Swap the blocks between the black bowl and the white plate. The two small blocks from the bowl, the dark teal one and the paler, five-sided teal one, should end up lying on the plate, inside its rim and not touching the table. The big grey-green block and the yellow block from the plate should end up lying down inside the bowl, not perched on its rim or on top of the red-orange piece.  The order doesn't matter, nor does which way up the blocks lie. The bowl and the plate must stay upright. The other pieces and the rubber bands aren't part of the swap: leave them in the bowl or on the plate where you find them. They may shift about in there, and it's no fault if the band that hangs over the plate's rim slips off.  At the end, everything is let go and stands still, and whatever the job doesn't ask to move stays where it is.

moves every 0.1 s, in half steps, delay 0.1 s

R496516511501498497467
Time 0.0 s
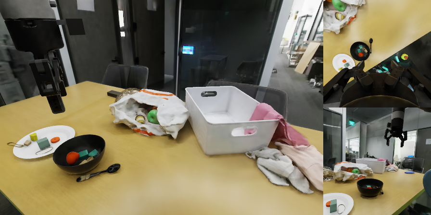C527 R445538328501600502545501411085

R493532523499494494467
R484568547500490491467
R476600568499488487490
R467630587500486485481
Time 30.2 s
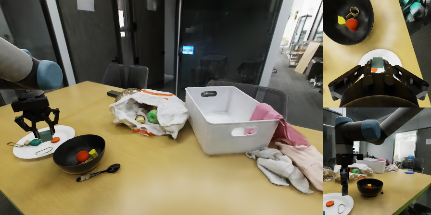C527 R389592374501600496415498447036

R677454407483628497490
R664470411483624497490
R649482418484618498490
R615500433486596498490
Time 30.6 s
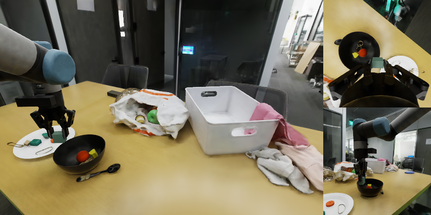C527 R410586363498599489400497496036

R584512447490576498490
R552514465493550499490
R530510478497530499490
R517504488498516501490
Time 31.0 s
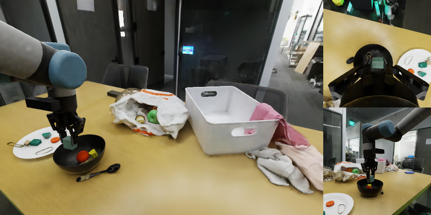C527 R422587356494599486404499530036

R508500494500508500490
R504498498
hold
hold
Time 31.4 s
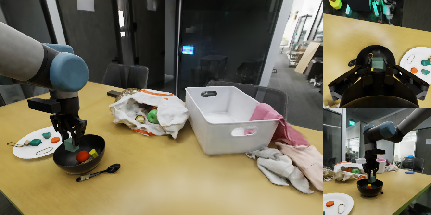C527 R423588355493599485406499534036

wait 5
R498520495500506500490
R493540490499514498490
R490572483499518498490
R488598477499522498490
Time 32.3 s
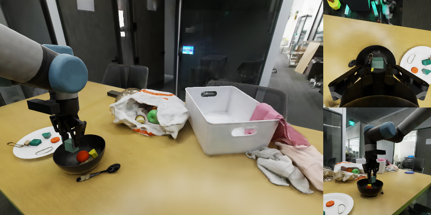C527 R423589355493599486407499537036

R488596479499516498490
R490588483499512498490
R494564487500506500490
R497544493
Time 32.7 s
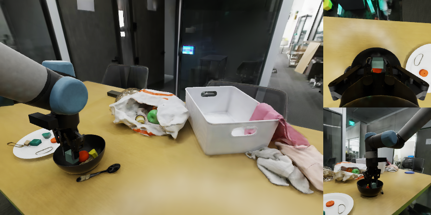C527 R422600352493599486410500543036

R498526496500502500514
R499514498500500500510
R499508498500500500510
R500504500500500500510
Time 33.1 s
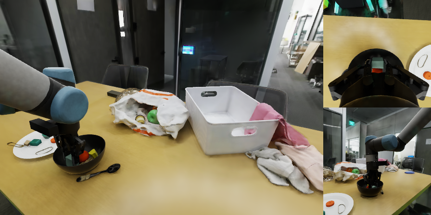C527 R421603352493599486410500544037

R500504500500500500507
hold
hold
R501482502
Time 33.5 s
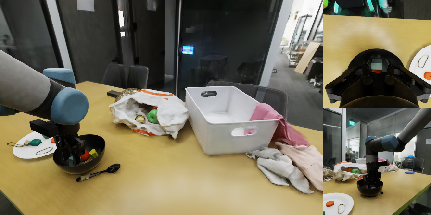C527 R421604352493599486410500544045

R502462505
R505422511
R507388516
R510370517
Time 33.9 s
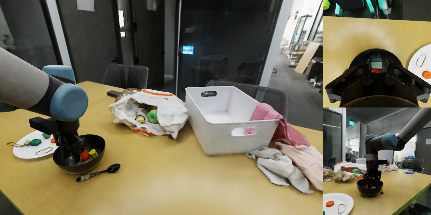C527 R421600352493599486410500544045

R511362519
R509380516500500500540
R508400512500500500540
R504430509500500500540
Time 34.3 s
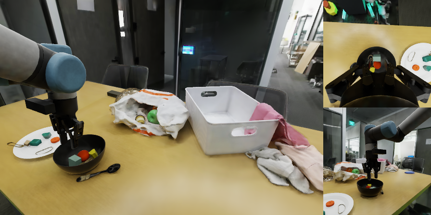C527 R422586354493599486410500544045

R502454505502500499539
R502472504502500499526
R502482504502500499512
R502488504
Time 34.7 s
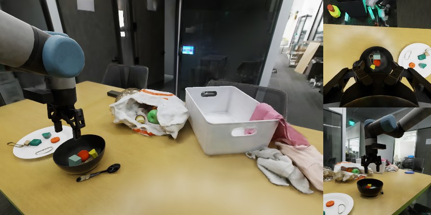C527 R423580355493599486410500544085

R501490502
R501492502
R501494502
hold
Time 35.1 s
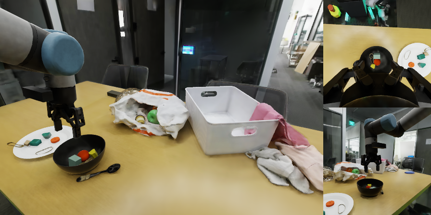C527 R423579355493599486410500544085

hold
hold
hold
hold
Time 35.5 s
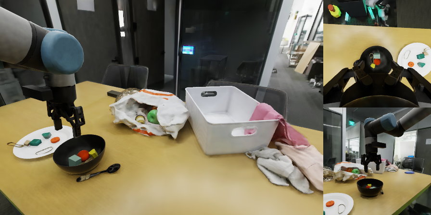C527 R423578355493599486410500544085

hold
hold
hold
hold
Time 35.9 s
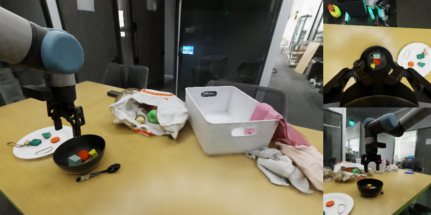C527 R423578355493599486410500544085

hold
hold
hold
hold
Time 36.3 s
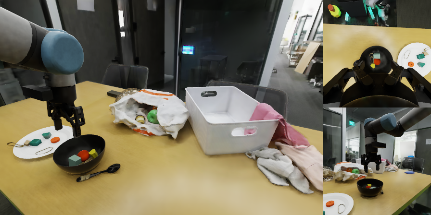C527 R423578355493599486410500544085

hold
hold
hold
hold
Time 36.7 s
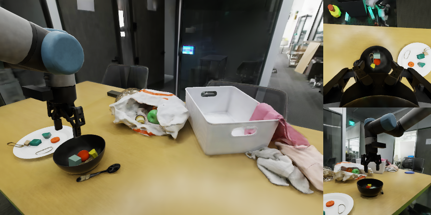C527 R423578355493599486410500544085

done
